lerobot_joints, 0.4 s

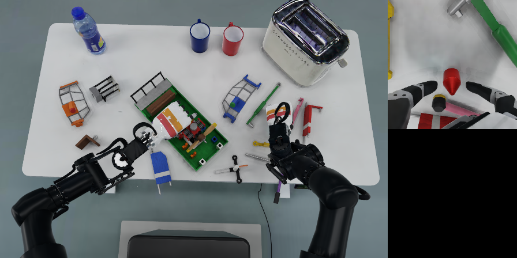R joints 88 -13 -57 65 -48 -16 -27, 521 -283 23, 7 -25 -97, 99 17 3, 35, tips -8 103 205, -9 161 209, -16 119 145, -37 123 145, -55 128 144. L joints -53 22 -12 -75 128 15 9, 479 25 112, 33 -31 -89, 61 -66 45, 43, tips -16 113 185, -12 184 187, 1 134 131, 21 141 129, 39 150 128. Camera 182 -12 1023, 29 1 -96, 4 -100 0
{"right_j1.pos": 87.7, "right_j2.pos": -12.6, "right_j3.pos": -57.3, "right_j4.pos": 64.7, "right_j5.pos": -48.1, "right_j6.pos": -16.4, "right_j7.pos": -27.5, "right_grip.pos": 33, "right_thumb_x.pos": -7.6, "right_thumb_y.pos": 103.2, "right_thumb_z.pos": 204.8, "right_index_x.pos": -8.9, "right_index_y.pos": 160.9, "right_index_z.pos": 209.0, "right_middle_x.pos": -16.1, "right_middle_y.pos": 119.1, "right_middle_z.pos": 144.9, "right_ring_x.pos": -36.5, "right_ring_y.pos": 123.4, "right_ring_z.pos": 144.8, "right_little_x.pos": -55.0, "right_little_y.pos": 128.1, "right_little_z.pos": 144.2, "left_j1.pos": -53.2, "left_j2.pos": 21.9, "left_j3.pos": -11.8, "left_j4.pos": -75.5, "left_j5.pos": 128.2, "left_j6.pos": 15.2, "left_j7.pos": 9.0, "left_grip.pos": 46, "left_thumb_x.pos": -16.2, "left_thumb_y.pos": 113.0, "left_thumb_z.pos": 185.4, "left_index_x.pos": -12.1, "left_index_y.pos": 183.6, "left_index_z.pos": 187.0, "left_middle_x.pos": 1.1, "left_middle_y.pos": 134.2, "left_middle_z.pos": 130.9, "left_ring_x.pos": 20.6, "left_ring_y.pos": 141.0, "left_ring_z.pos": 129.4, "left_little_x.pos": 38.6, "left_little_y.pos": 150.0, "left_little_z.pos": 128.4}

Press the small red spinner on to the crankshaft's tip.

{"right_j1.pos": 84.9, "right_j2.pos": -11.8, "right_j3.pos": -57.4, "right_j4.pos": 61.6, "right_j5.pos": -48.2, "right_j6.pos": -16.7, "right_j7.pos": -26.4, "right_grip.pos": 33, "right_thumb_x.pos": -7.6, "right_thumb_y.pos": 104.1, "right_thumb_z.pos": 204.7, "right_index_x.pos": -8.9, "right_index_y.pos": 160.2, "right_index_z.pos": 208.8, "right_middle_x.pos": -16.1, "right_middle_y.pos": 119.1, "right_middle_z.pos": 144.8, "right_ring_x.pos": -36.5, "right_ring_y.pos": 123.4, "right_ring_z.pos": 144.8, "right_little_x.pos": -55.0, "right_little_y.pos": 128.1, "right_little_z.pos": 144.2, "left_j1.pos": -53.2, "left_j2.pos": 21.9, "left_j3.pos": -11.8, "left_j4.pos": -75.5, "left_j5.pos": 128.2, "left_j6.pos": 15.2, "left_j7.pos": 9.0, "left_grip.pos": 0, "left_thumb_x.pos": -16.1, "left_thumb_y.pos": 112.2, "left_thumb_z.pos": 185.5, "left_index_x.pos": -12.0, "left_index_y.pos": 183.0, "left_index_z.pos": 186.9, "left_middle_x.pos": 1.1, "left_middle_y.pos": 134.2, "left_middle_z.pos": 130.9, "left_ring_x.pos": 20.6, "left_ring_y.pos": 141.0, "left_ring_z.pos": 129.4, "left_little_x.pos": 38.6, "left_little_y.pos": 150.0, "left_little_z.pos": 128.4}
